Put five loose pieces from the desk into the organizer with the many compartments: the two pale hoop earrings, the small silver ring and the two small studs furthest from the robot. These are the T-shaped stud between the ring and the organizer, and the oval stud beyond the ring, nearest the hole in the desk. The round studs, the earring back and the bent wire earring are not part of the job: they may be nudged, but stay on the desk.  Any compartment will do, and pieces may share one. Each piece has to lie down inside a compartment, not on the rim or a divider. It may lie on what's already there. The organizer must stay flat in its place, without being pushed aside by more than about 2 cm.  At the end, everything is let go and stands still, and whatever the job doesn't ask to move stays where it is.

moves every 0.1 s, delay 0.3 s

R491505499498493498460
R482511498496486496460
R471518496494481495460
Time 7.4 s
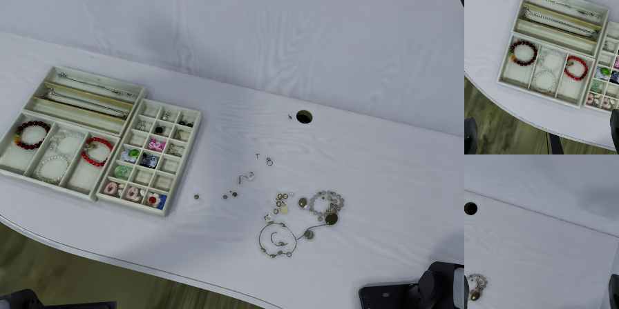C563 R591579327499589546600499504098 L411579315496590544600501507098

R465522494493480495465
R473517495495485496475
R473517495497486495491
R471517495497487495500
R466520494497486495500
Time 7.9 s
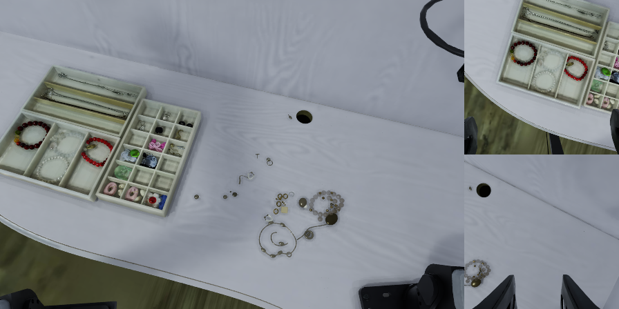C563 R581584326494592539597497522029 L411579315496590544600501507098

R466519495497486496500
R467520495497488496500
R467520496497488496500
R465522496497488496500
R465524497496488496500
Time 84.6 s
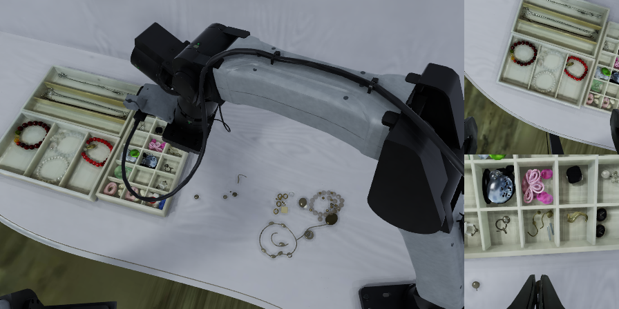C563 R478633325478597510529497596005 L411579315496590544600501507098

R482494490498500504500
R485495493498500505500
R486495496499500506500
R486496497499500506500
R486496497499500506500
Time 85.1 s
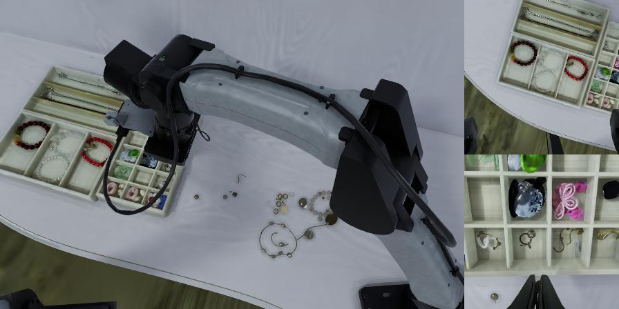C563 R474636321484599506526498597005 L411579315496590544600501507098

R487499496499500506500
R487501496499500506500
R487501496499499506500
R486498497500499507500
R485495498500499508500
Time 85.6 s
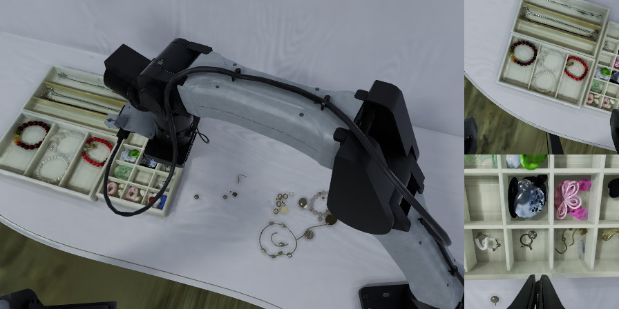C563 R474638320485599505527499596005 L411579315496590544600501507098

R486493497500499507500
R485489498500499508500
R484488498500499508500
R485488497500499507500
R487489497500499506500
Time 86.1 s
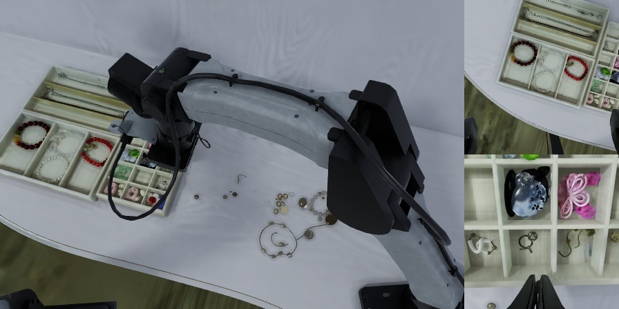C563 R475641320486599505527499596005 L411579315496590544600501507098

R489489497500499506500
R492489499500500505500
R495490501500500504500
R497491501
R499491502
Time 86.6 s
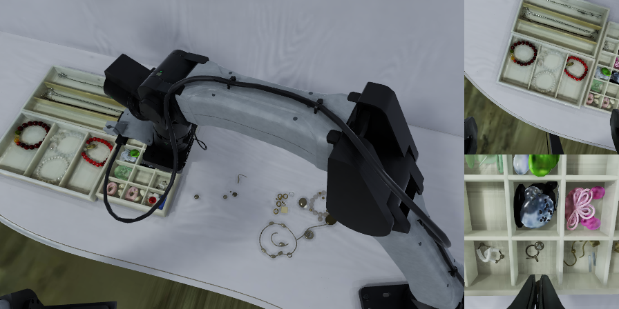C563 R472641319483598505526499597005 L411579315496590544600501507098

R500493502
R501495501
R501495501
R501496501
R502499501
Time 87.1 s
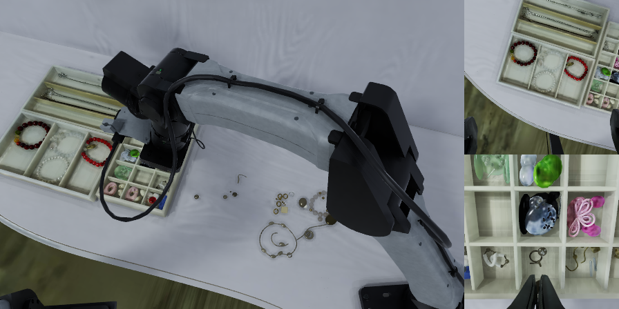C563 R471640319480598505526501597005 L411579315496590544600501507098

R502501501
R502502500
R501502500
R501502500
R501502500
R501502500
R501502499
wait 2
R501505500
R502509501
R502513501
R501515500
R499511500
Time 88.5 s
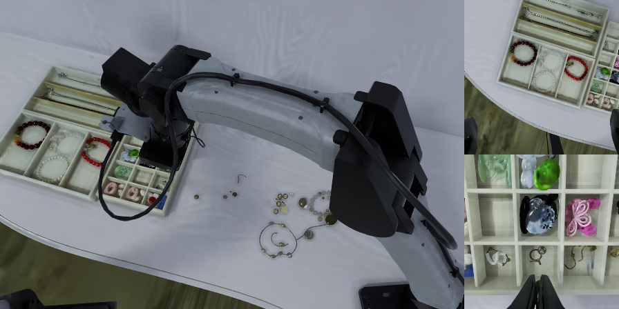C563 R471638319479598505526500597005 L411579315496590544600501507098

R498510501
R498511501
R499511501
R499511501
R499511501
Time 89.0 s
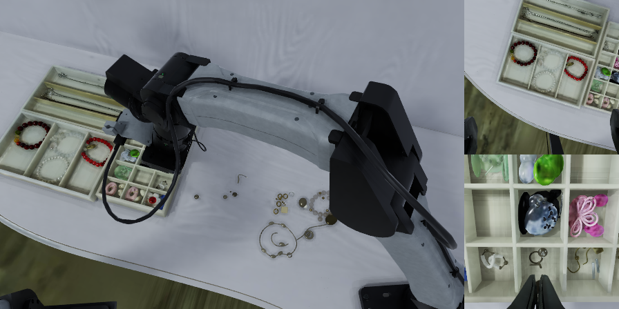C563 R471642319480598505526500597005 L411579315496590544600501507098

R500511500
R500510500
R500508501500500500514
R500507501500500500505
R500507500
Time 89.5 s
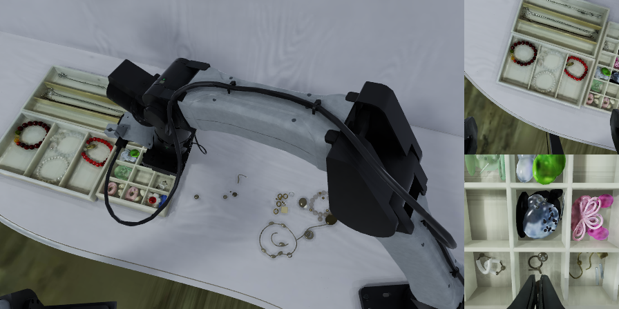C563 R471644319480598505526500597005 L411579315496590544600501507098

R500507500
R500505500
R500505500
R500505499
R501504499
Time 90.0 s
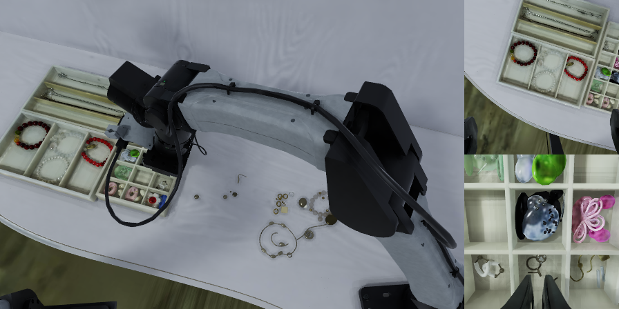C563 R471644319479598505526500597010 L411579315496590544600501507098

R501503500
R501503500
R501503500
R500503499
R500503499
R500503500
R501503500
R501502500
R500502500
R500502500
R500502500
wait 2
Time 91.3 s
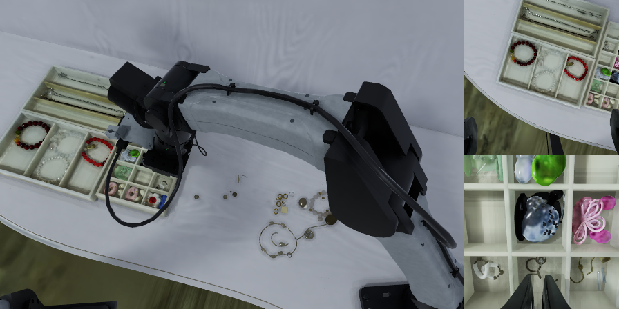C563 R471645319479598505526500597010 L411579315496590544600501507098

hold
hold
hold
R499498500
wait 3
R500491500
R500483500
R500474500
R501469499
R506468497
R510468496
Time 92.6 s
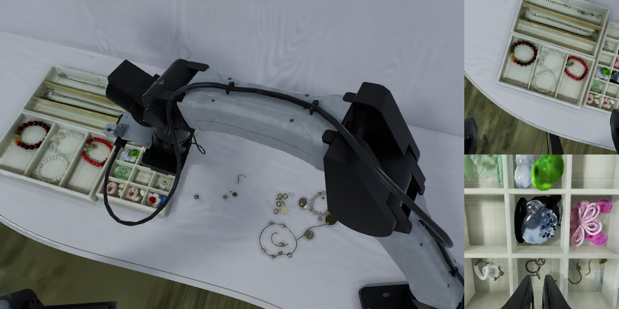C563 R470643320478597506526500597010 L411579315496590544600501507098

R512475494499500497520
R512476494499500497520
R509481496500500499511
R507485498
R506488498
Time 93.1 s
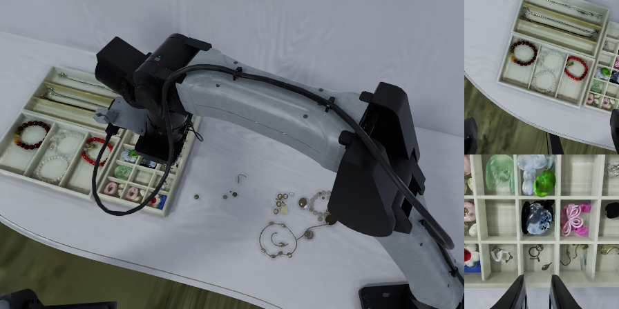C563 R470633320479598506526500597024 L411579315496590544600501507098

R505488499
R505488499
R504488499
R504488499
R503490500
R502495500
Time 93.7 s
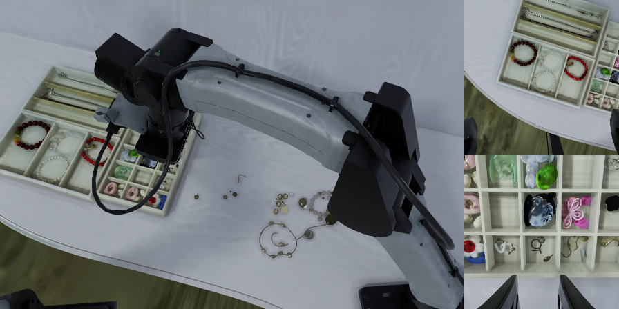C563 R471632319480598505526500597029 L411579315496590544600501507098

hold
R501504500
R501503500
R500502501
R500502501
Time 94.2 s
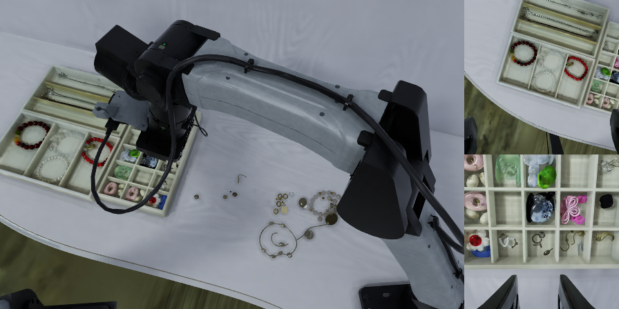C563 R472628319478597506526500597029 L411579315496590544600501507098

hold
hold
hold
hold
hold
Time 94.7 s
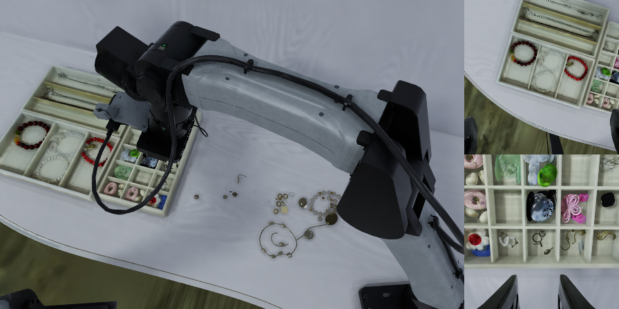C563 R472629319479598506526500597029 L411579315496590544600501507098

hold
hold
hold
hold
hold
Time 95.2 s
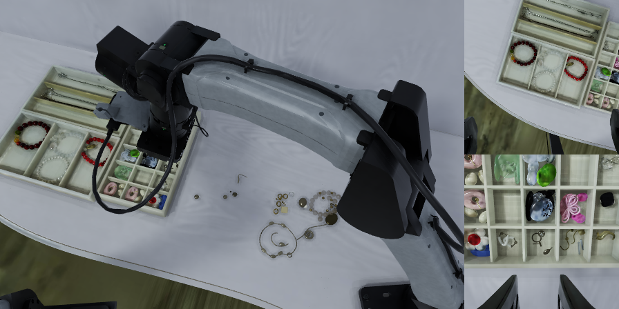C563 R472629319479598506526500597029 L411579315496590544600501507098

hold
hold
hold
hold
hold
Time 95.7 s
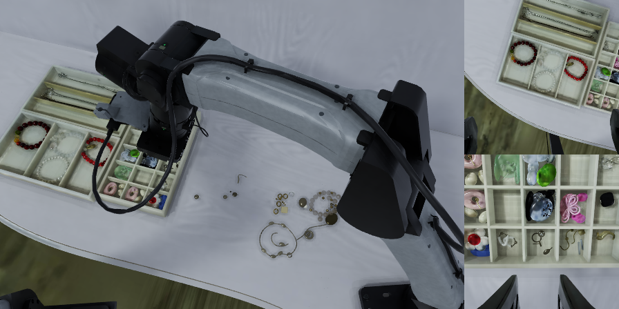C563 R472629319479598506526500597029 L411579315496590544600501507098

done
